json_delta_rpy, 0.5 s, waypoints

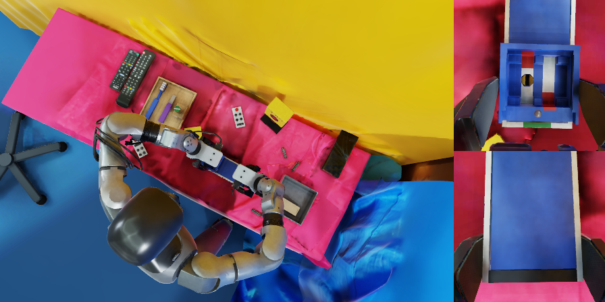R 266 -72 17, -11 57 -81, 99 16 -2, 66. L 247 42 49, 9 -50 -86, -98 -18 0, 64. Camera 184 -74 1131, 11 8 -99, 62 -78 0

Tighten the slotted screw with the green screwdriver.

{"right": {"position": {"x": -1.1, "y": 2.0, "z": 0.1}, "rotation": {"roll": 0.3, "pitch": 0.0, "yaw": 0.4}, "grip": 0.31}, "left": {"position": {"x": 1.2, "y": 0.2, "z": 1.5}, "rotation": {"roll": -0.2, "pitch": -0.2, "yaw": 0.2}, "grip": 1.00}}
